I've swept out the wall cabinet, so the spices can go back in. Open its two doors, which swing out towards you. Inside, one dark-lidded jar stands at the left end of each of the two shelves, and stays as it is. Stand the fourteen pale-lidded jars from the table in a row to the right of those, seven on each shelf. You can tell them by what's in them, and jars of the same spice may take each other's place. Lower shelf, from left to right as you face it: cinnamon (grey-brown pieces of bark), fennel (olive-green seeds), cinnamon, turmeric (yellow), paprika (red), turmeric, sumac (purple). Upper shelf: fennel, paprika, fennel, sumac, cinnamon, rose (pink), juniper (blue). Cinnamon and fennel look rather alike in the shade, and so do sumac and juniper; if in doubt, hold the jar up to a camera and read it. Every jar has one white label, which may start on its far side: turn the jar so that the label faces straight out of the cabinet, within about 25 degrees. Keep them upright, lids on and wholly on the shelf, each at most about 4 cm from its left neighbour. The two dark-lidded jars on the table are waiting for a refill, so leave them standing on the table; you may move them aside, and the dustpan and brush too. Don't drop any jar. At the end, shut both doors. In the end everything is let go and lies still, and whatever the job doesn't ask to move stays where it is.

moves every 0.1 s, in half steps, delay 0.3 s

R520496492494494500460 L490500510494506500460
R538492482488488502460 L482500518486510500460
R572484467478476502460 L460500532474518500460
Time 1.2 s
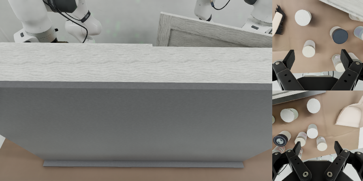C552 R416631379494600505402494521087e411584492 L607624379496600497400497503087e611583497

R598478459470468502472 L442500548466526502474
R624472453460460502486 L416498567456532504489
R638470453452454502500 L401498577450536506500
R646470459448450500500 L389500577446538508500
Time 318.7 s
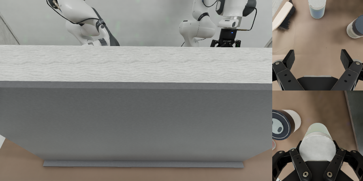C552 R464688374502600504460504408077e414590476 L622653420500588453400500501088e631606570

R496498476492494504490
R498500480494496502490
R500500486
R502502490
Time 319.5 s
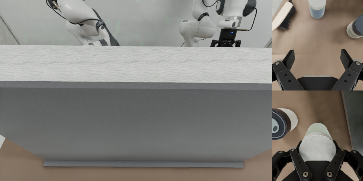C552 R463688372500600500464500407077e413591476 L622653420500588453400500501088e631606570

hold
hold
hold
R500510502500492500490
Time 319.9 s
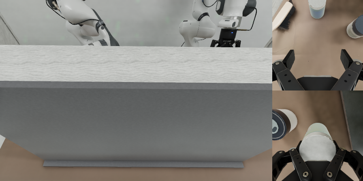C552 R463688371501600500464500407077e413591475 L622653420500588453400500501088e631606570

R500522502500484500490
R500540502500472500490
R500556502500464500490
R498560504500464500490
R498558506498466500490
R496544506498478500490
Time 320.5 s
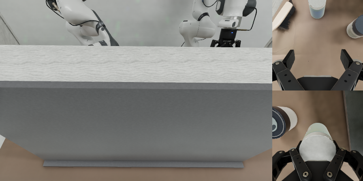C552 R464690371500600501472501404077e413591474 L622653420500588453400500501088e631606570

R496530508498488500490
R494518510
R494514510
R494510510
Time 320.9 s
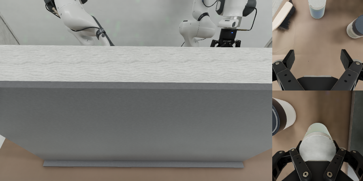C552 R464698370501600501487501401077e412593471 L622653420500588453400500501088e631606570

R494510510
R494508508
R494508508
R494508508
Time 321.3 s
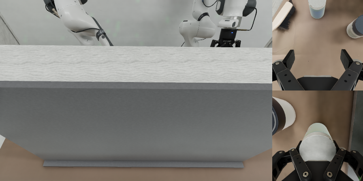C552 R464699370501600501488501401077e412594470 L622653420500588453400500501088e631606570

R494508508
R494506508
R494502508
R494498506
R496494504
R496494504
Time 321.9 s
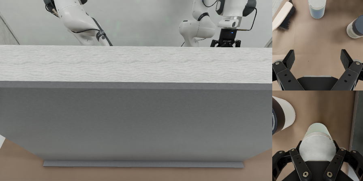C552 R464701371501600501489501401077e412594470 L622653420500588453400500501088e631606570

R496494504500500502514
R496494504500500502510
R496494502500500502510
R496496502500500502508
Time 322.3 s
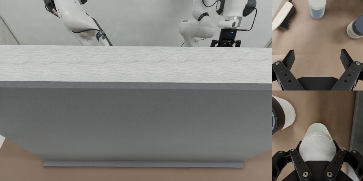C552 R464701371501600500489501401077e412594471 L622653420500588453400500501088e631606570

R498502504
R498508506
R498510504
R500508502
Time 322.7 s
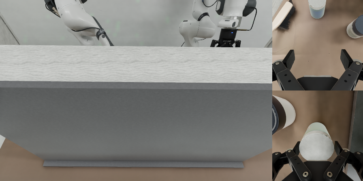C552 R464699371500600499489499401087e412593472 L622653420500588453400500501088e631606570

R500506500
R500504498
R500504496
R500504496
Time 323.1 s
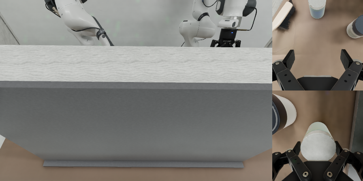C552 R463700372500600500489500401087e412593472 L622653420500588453400500501088e631606570

R502502496
R504486496
R504470496
R504452496
R506438496
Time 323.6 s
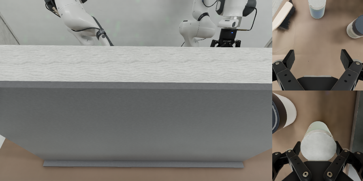C552 R463700372500600500489500401087e412593472 L622653420500588453400500501088e631606570

R508410500500502498500
R512390502
R518384502500512492500
R526388500500520486500
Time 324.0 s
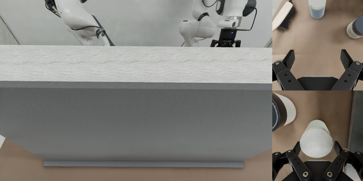C552 R462696371498600500489500401087e412592473 L622653420500588453400500501088e631606570

R532400492500538480500
R536410484498554478500
R542406472496572472500
R546398464492584470500
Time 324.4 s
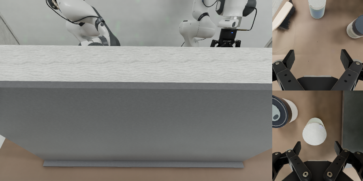C552 R462681369499600498483498401087e413590476 L622653420500588453400500501088e631606570

R548388460488592468500
R552378456484596468500
R556376456480598470500
R556378456478596472500
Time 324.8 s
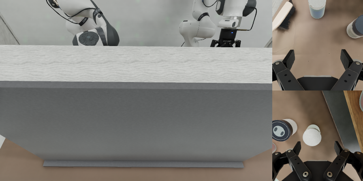C552 R466668364507599493450497413087e414590478 L622653420500588453400500501088e631606570

R554382458476594476500
R548388456474592482500
R538404460470586488500
R536418466468582490500
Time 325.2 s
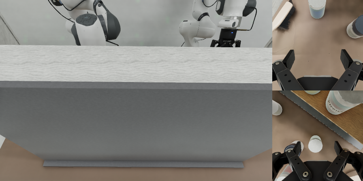C552 R472652357511597478415498448087e415588480 L622653420500588453400500501088e631606570

R530444478466576492500
R524462490464572494500
R514492512460564496500
R506518530458558500500
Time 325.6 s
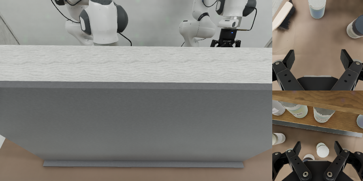C552 R477639351501592461400497491087e418588482 L622653420500588453400500501088e631606570

R492560558458546504500
R481590580456538506500
R471614600458526508500
R461628612460518508500
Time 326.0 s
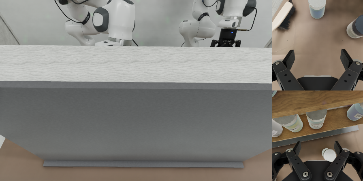C552 R480640352482582445404497528087e421587486 L622653420500588453400500501088e631606570

R457636618464508508500
R455636618468502508500
R459632614472498506500
R463628610474494504500
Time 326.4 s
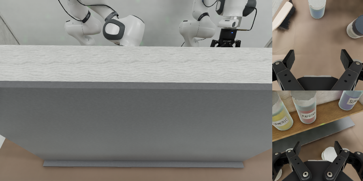C552 R477656362470569434408498539087e422584493 L622653420500588453400500501088e631606570

R473604596478494502500
R479584580482494500500
R488544554488496498500
R494512532492498496500
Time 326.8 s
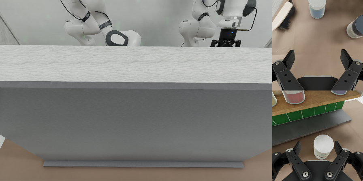C552 R471678376467557425408497539087e421583499 L622653420500588453400500501088e631606570

R498490518494500496500
R502482512494500496500
R502484512494500496500
R502486512494500496500
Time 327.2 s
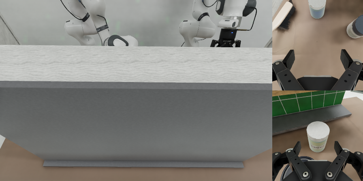C552 R469689383468553422407497537087e422583500 L622653420500588453400500501088e631606570

R500490512
R500494510
R500496506
hold
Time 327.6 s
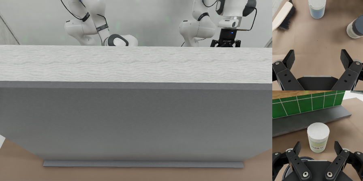C552 R469687383468552421407499537087e422582501 L622653420500588453400500501088e631606570

hold
R502504498
R502504498
R502504498
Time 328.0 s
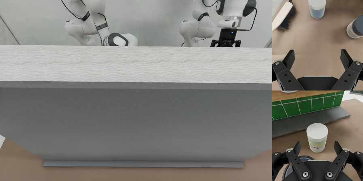C552 R469686385468551420407500537087e422582503 L622653420500588453400500501088e631606570

R500504498
R500504496
R500504496
R500504496
R500504496
R500504496
R500504496
R500504496
R500504498
R500504498
R500504498
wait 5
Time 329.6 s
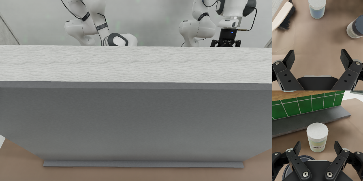C552 R469686385469551420407500537087e422582503 L622653420500588453400500501088e631606570

hold
R496510482
R488522464
R484534448
R484544438
R488546436
